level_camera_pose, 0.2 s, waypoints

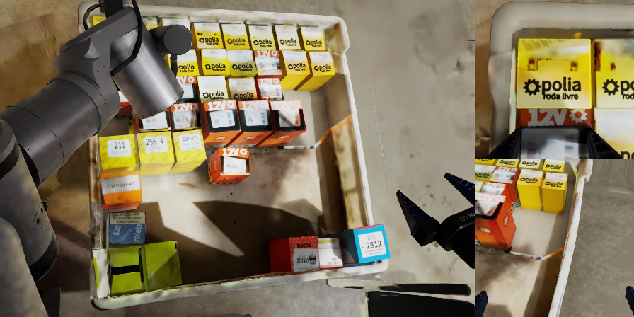R 523 606 145, -27 57 77, 94 -2 34, 103. L 13 757 378, -8 86 50, 98 -1 18, 52. Camera 845, 30 92 25, 95 -31 0
R631651286473557577594498534103 L503689344492586550598499518052

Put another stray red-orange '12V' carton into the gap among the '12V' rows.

L503689345492586550598499518052
